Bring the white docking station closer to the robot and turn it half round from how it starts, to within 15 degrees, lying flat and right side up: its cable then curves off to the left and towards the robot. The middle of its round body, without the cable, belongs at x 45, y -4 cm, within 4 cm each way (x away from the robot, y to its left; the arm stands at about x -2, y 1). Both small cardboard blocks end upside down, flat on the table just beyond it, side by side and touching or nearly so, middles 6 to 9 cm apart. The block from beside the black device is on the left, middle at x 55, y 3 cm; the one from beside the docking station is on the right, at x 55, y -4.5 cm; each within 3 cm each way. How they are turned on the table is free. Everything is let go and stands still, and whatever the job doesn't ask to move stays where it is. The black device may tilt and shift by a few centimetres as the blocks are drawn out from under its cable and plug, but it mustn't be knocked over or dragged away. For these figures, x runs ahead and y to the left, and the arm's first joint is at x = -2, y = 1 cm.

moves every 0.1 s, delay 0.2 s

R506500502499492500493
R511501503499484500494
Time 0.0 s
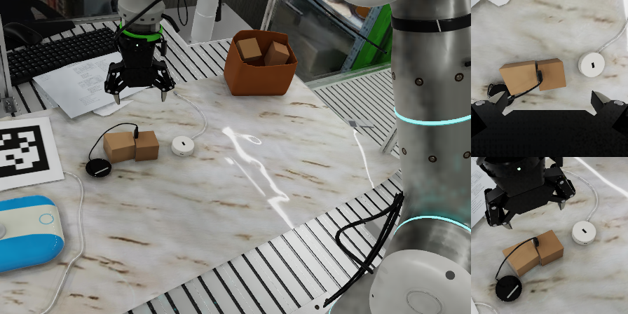C544 R485669451511599505403512478094e550527363

R511501503499490500494
R511502502499491500500
R511504502499485501500
R510504501499489501500
R512505501499491500500
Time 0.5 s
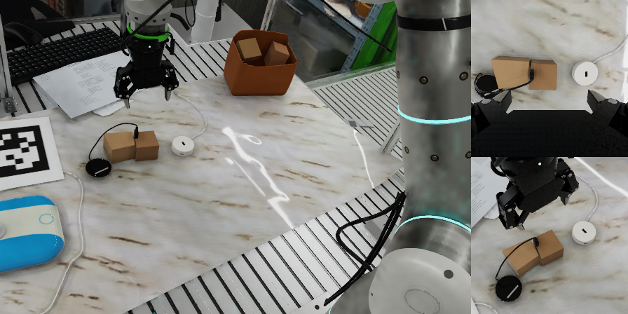C544 R489670452510599506411511457087e552526364

R511506503499487500500
R511507502499488500500
R512508502499489500500
R512509502498487500500
R511509502498488500500
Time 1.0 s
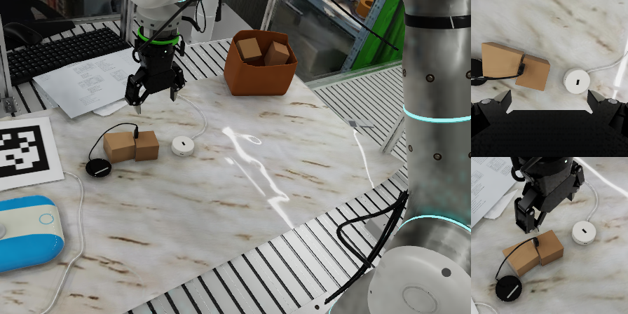C544 R494672454508600506423510438087e555526366

R512509503499488500500
R513510502499487500500
R512509500498489500500
R512510501498488500500
R512510503499486500500
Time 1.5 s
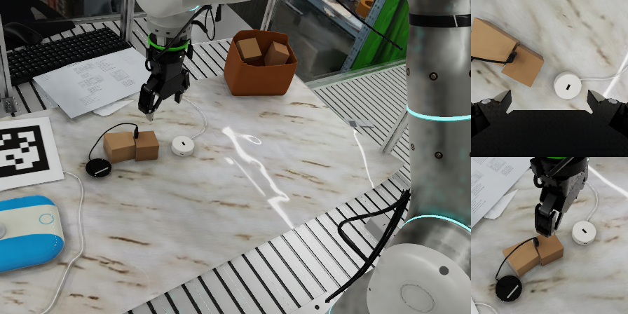C544 R499676455506600506440508420087e557526368

R511510501499489500500
R510510500498488500500
R510511501498484500500
R508509501499489500500
R508511499499489500500
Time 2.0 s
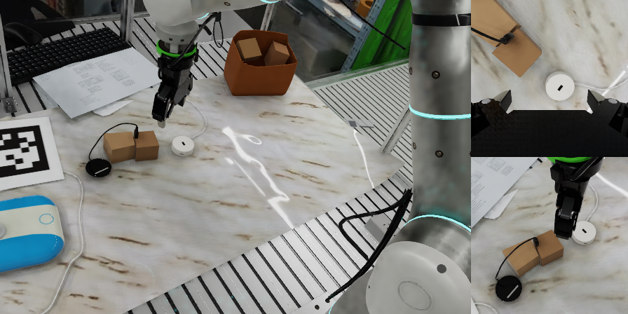C544 R504680456504600505462506408087e559527370

R508512500499484500500
R507509499499490500500
R507509499498491500500
R506509501498487500500
R506509501499489500500
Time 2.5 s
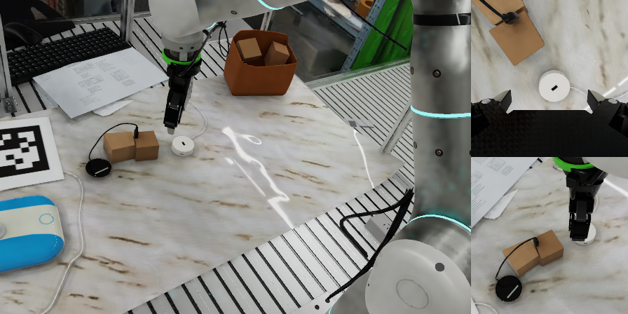C544 R507684457502600504484504401087e561528373

R506509501499489500500
R506509499499489500500
R506509500499491500500
R506507499499492500500
R505506500499492500500
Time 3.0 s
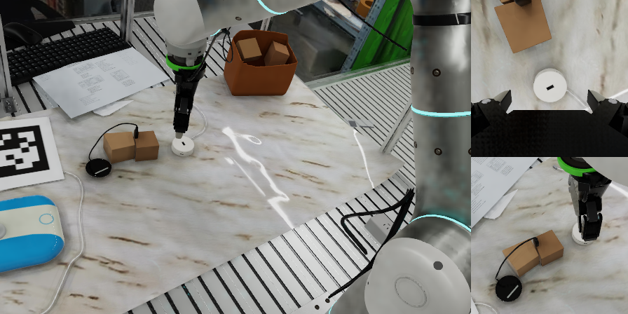C544 R509688458501600503506502400087e562529375

R504506500499493500500
R503506500499494500500
R504506499499494500500
R503505500499494500500
R503504500499495500500
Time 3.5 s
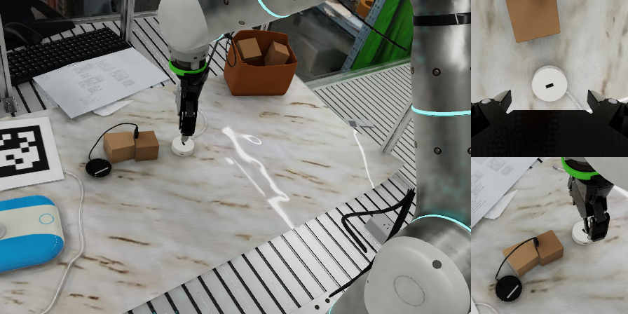C544 R511690458501600501519501402087e563529376

R502503500500497500500
R502503500500496500500
R503504499500495500500
R503504500500496500500
R503504499499495500500
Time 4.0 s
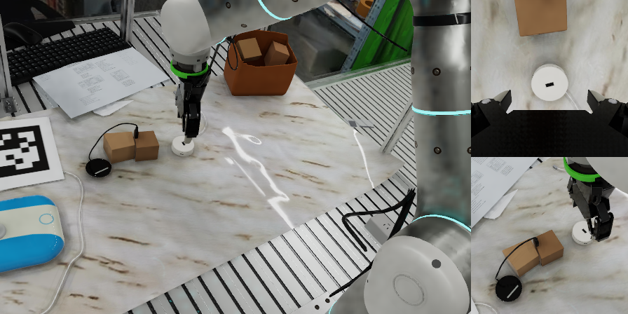C544 R512692458501600501527501404087e563530377

R503504500499495500500
R502504501499496500500
R502503501500496500500
R502503501500495500500
R502503499499496500500
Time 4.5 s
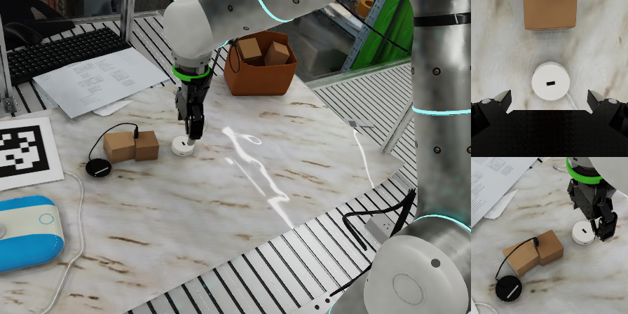C544 R514693458500600500535500406087e564530378

R501502499
hold
hold
hold
hold
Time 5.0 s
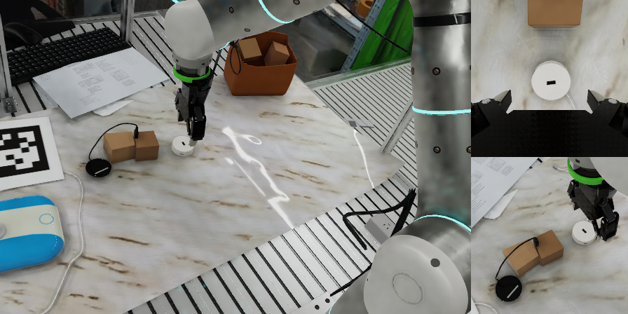C544 R514694458501600499539499408087e564531379

hold
R500505500
R500509500
R501511500
R501510500
R502510500
R502509500
R502508499
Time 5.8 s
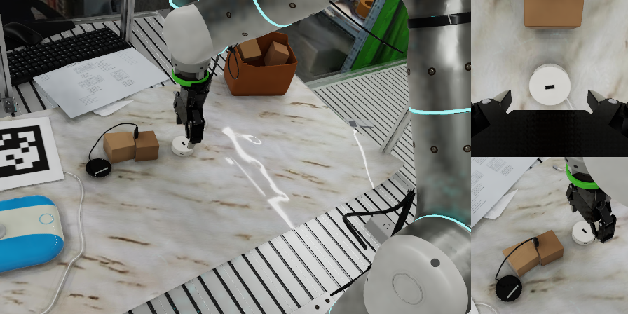C544 R514698459500600499539499408087e563532381

R502507499
R501506499
R501506499
R501506499
R501506499
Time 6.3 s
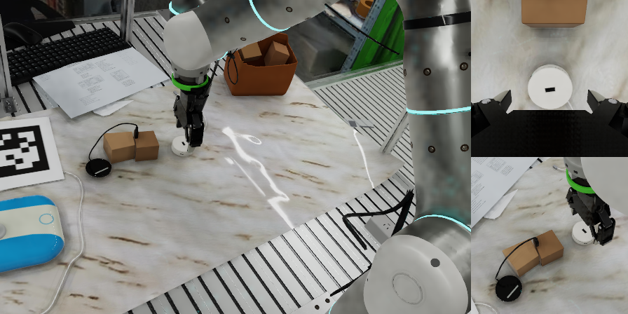C544 R514701459500600499539499408087e562534382

R501505500
R501505500
R500505500
R500504500
R501504500
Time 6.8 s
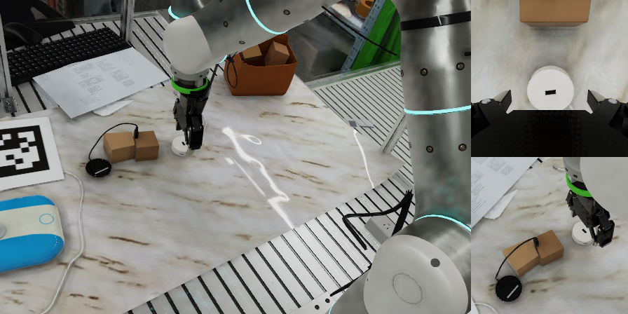C544 R514703459500600499539499408087e562535383

R501504500
R501505500
R501505499
R501505499
R500504499
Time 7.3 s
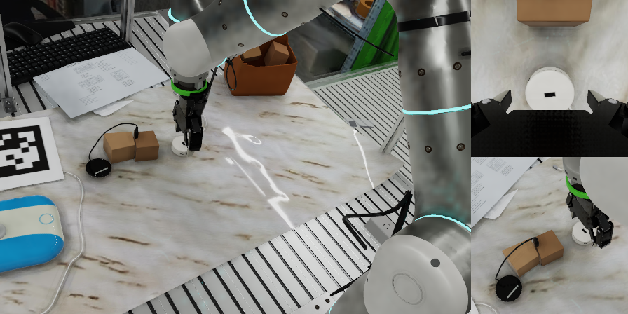C544 R514705459500600499539499408087e561536383

R501502499
R501501500
hold
hold
R500501500501500500460
R500502500501500500460
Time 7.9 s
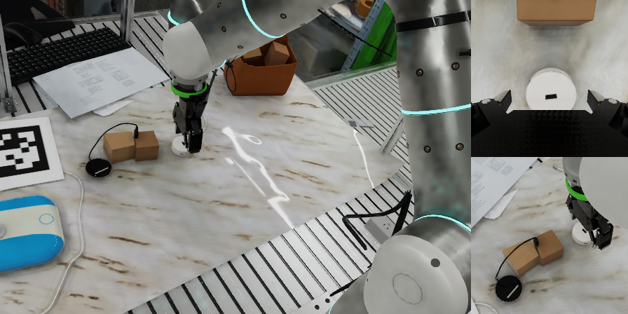C544 R514706458500600499539499408087e561536384

R501502498500500500460
R500500500500500500460
R500498500500501500460
R500498500500501500460
R499498501500500500460
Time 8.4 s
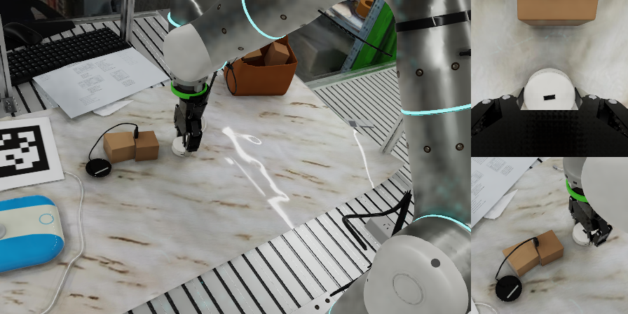C544 R514706458500600499539499408059e560536383

R499498501
R498498501
R498498501
R498498501
R499499501
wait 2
R501494498500506500490
R503489495500511500490
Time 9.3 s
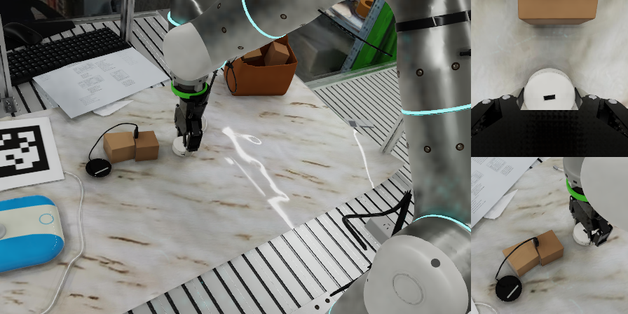C544 R515706458501600499539499408059e561535383

R504486496501512500490
R507489494501515500490
R509492492500518500490
R510495491500518500490
R509497493500518500490
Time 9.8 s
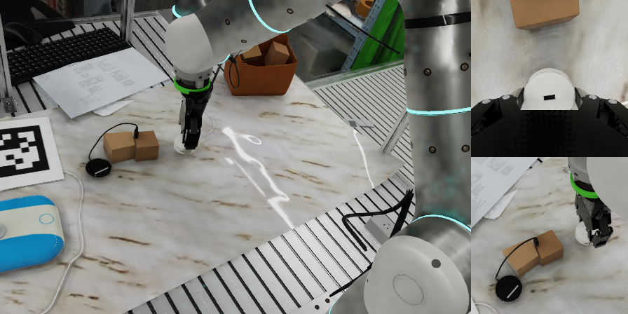C544 R516701456500600500516500401059e562532380

R509499492500518500490
R509500492500519500490
R510500492500519499490
R510499492500518499490
R509499492500518500490
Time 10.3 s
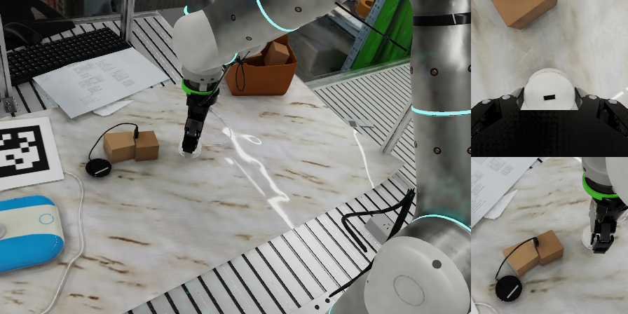C544 R519700452500600500481500402059e563530377

R509499492500519500490
R510500492500519500490
R509500492500518500490
R510500492500518500490
R509499492500518500490
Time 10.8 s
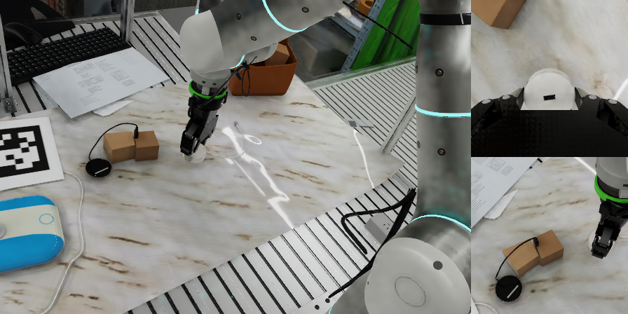C544 R522699448499600500448499415059e563527374

R510499491499519499490
R509499492500519499490
R509500492500518500490
R509500490500518500490
R510500491500519499490
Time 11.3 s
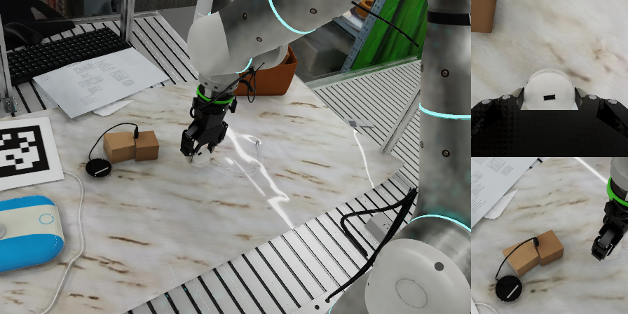C544 R525699444499600500421499438059e564525370

R509500492500518500490
R509501492500518500490
R510502492500519499490
R509502491500518500490
R508501491500518500490
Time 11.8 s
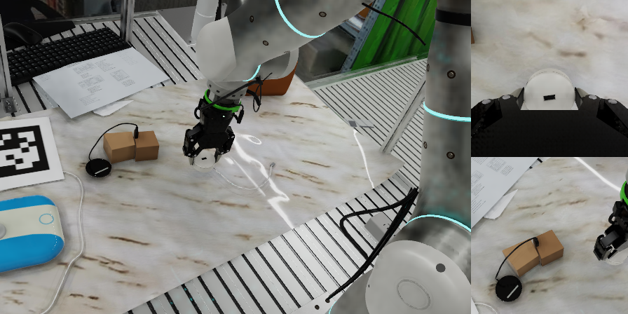C544 R528699440499600500405499470059e565523367

R510501492499519499490
R509502492499518500490
R508502493500518500490
R509502492500519499490
R508502491500518499490
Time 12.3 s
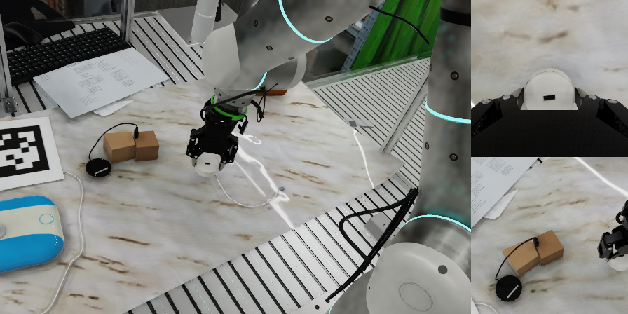C544 R530699437499600500400499505059e564521364

R508502491500518500490
R509502491500518500490
R510501491500518499490
R509501491500518499490
R508502491500518500490
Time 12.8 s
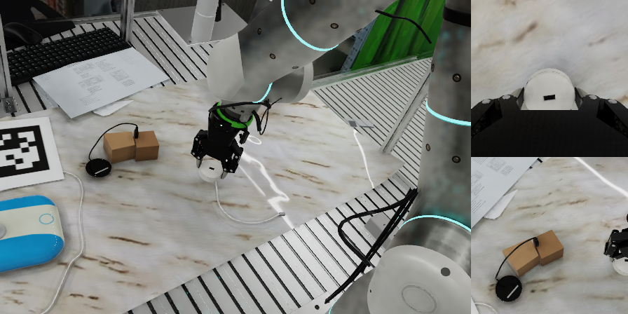C544 R533700433499600501408499539059e564520360

R509502491500518500490
R509502491499518499490
R506502493499510499490
R505501495500510500490
R506501495500515500490
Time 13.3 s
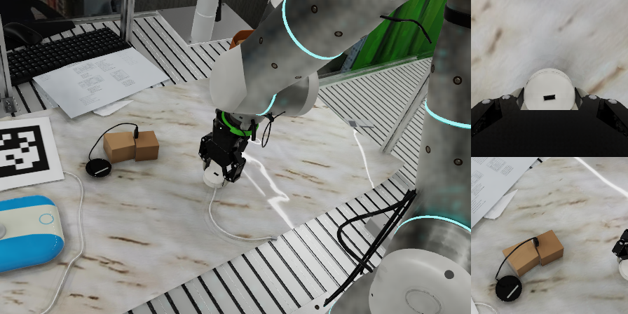C544 R536700430499600500425499566059e562519357

R506502494500511500490
R505503495500508499490
R506503495500509499490
R505504496500509500490
R506505495500508500490
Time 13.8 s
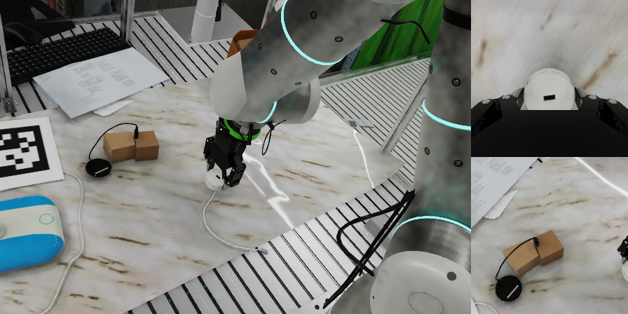C544 R537701428499600501440499580059e561518355

R505504497500505499490
R504504496500504499490
R504504497500504499490
R505505497499504499490
R504505498500504500490
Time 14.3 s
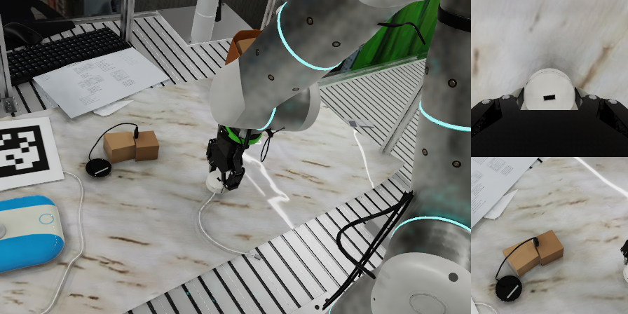C544 R538702427499600501450498586059e559519354

R504505498500504500490
R504505497499503499490
R503505496499503499490
R503505497500504500490
R503505498500504500490
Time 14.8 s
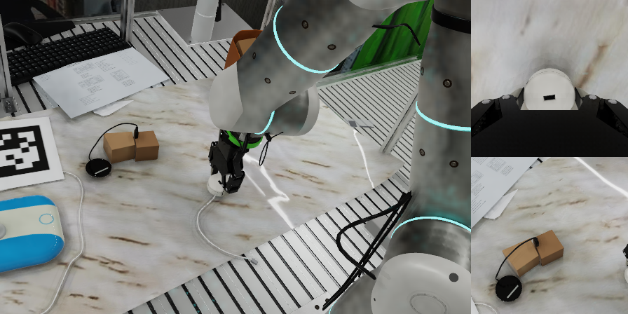C544 R539703426499600501455499589059e558519355

R504506497500504499490
R503505497500503499490
R503503497
R503502499
R503501499
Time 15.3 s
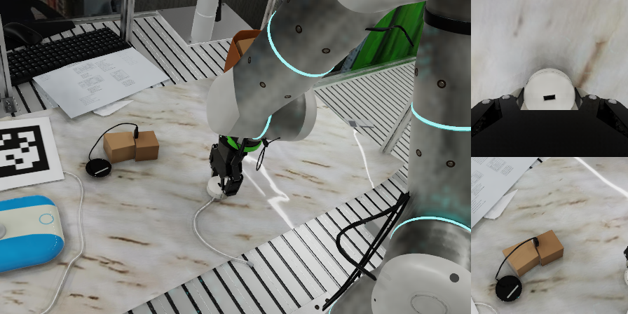C544 R539705426499600501460499592059e556520355

R503501499
R502501499
hold
hold
R501500500500500500526
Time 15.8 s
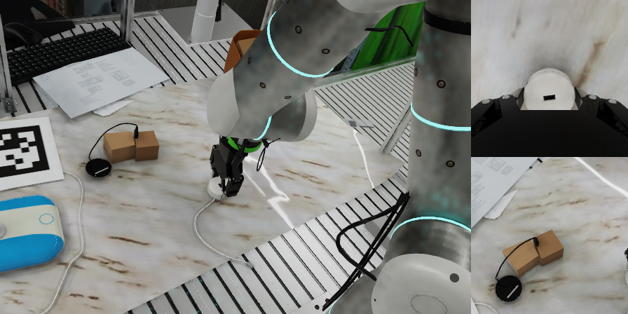C544 R540705425499600501461499592059e556520355

R501499500500500500526
R498494502499500502526
R496488503498500505521
R493484506498501506507
R492482508498502506500
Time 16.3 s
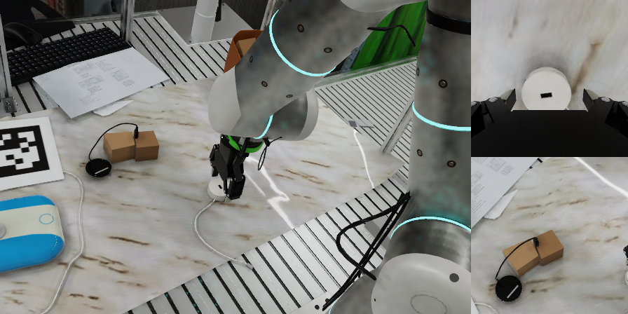C544 R540704425498600499460500592082e557520355

R492485507499501505500
R490488509499501507500
R487491508498500508500
R487491513497501509500
R486491514497501509500
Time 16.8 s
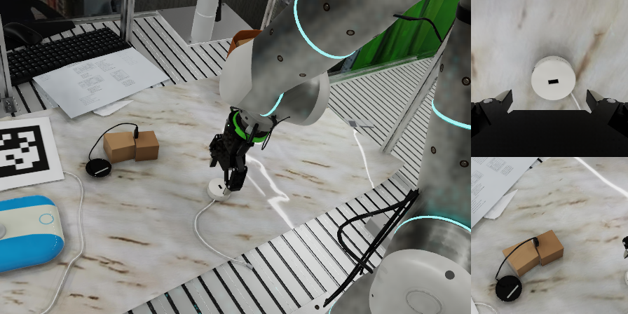C544 R537699426489599495461500592085e565517355

R486493516498502508500
R486495514498502508500
R486497512497501508500
R487497514497501508500
R489497514498501507500
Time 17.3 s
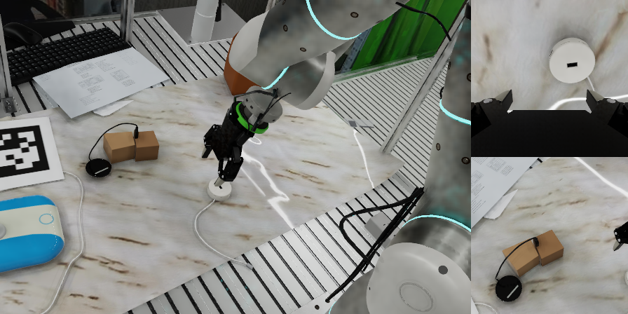C544 R530696430474596490462499592085e570518360

R490497513498501507500
R488498511497501507500
R488498513497501508500
R487497514497501508500
R491498513498502506500
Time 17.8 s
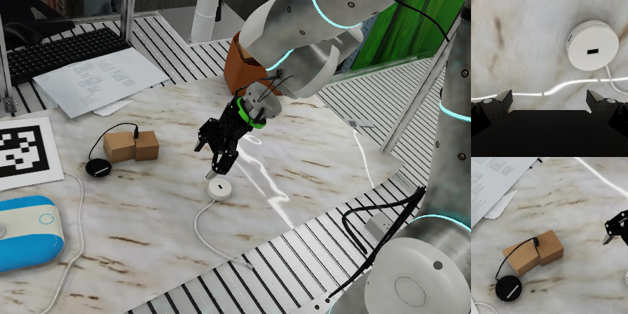C544 R524695434462591485462499593085e571520367

R490498512498501506500
R488498509497500508500
R488498513497500508500
R489499515497501508500
R490499513498501507500
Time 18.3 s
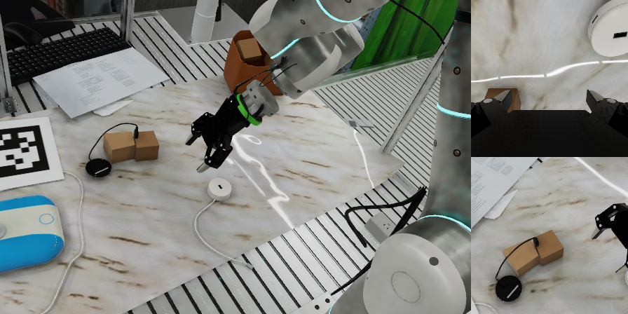C544 R518694438450585481463499593085e573524374

R491499511498501506500
R489498510497501507500
R487498511497501508500
R489499513497501508500
R491499511498500506500
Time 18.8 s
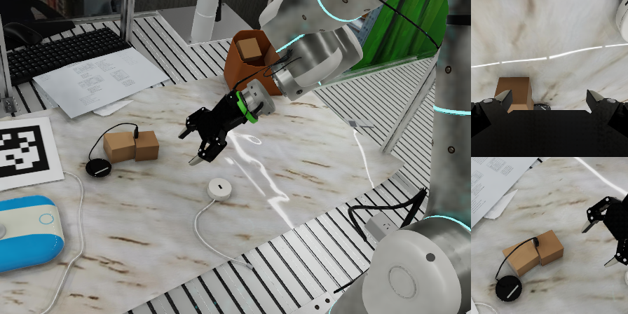C544 R512693442440577478464499593085e575529382

R491499511498500506500
R488498510497500507500
R490499510498501507500
R492500510498501506500
R493499507498500505500
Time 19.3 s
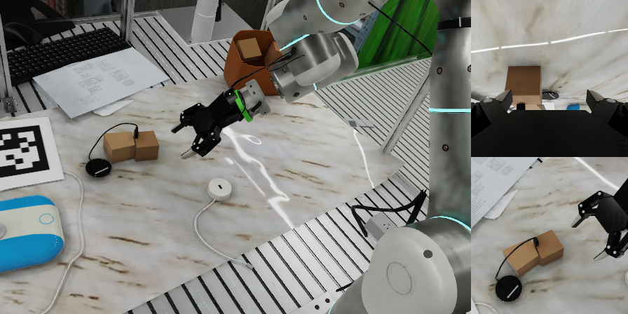C544 R507692446431568474464499593085e577535389

R492499508498500505500
R493499507499500504500
R495500506499500503500
R494498505499500504500
R494498505499501504500
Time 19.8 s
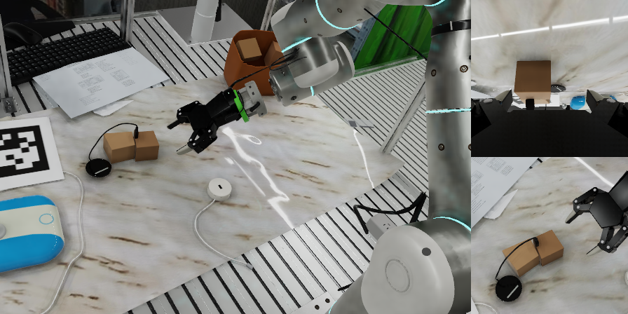C544 R504692448426561472465500594085e579540395

R495499505499501503500
R495499504499500503500
R495498504
R496499504500500502500
R495498503499500503500
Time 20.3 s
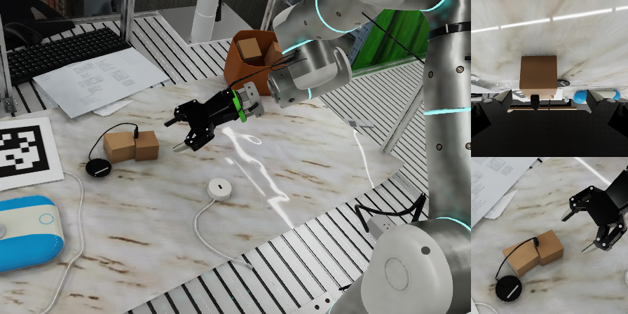C544 R502692450423557472466500594085e580543397

R496498503499500503500
R497499504
R496499504500500502500
R495498503499500503500
R496499503499500503500
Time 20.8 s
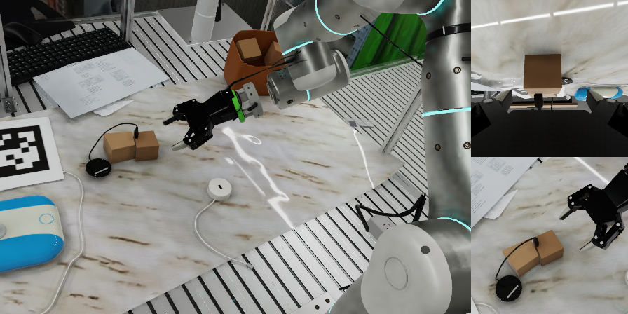C544 R500692451421554471466500594085e581545399

R497499504
R496498504500500503500
R495497503500500503500
R498499502
R498499501
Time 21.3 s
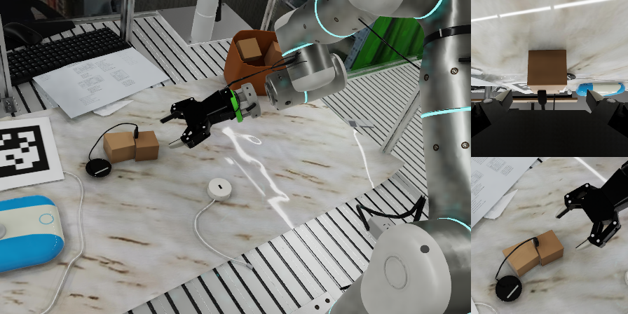C544 R499691452419551471466500594085e582548401

R498498501
R498498501
R498498501
R499498501
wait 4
R495504499
R491507497
R490510495
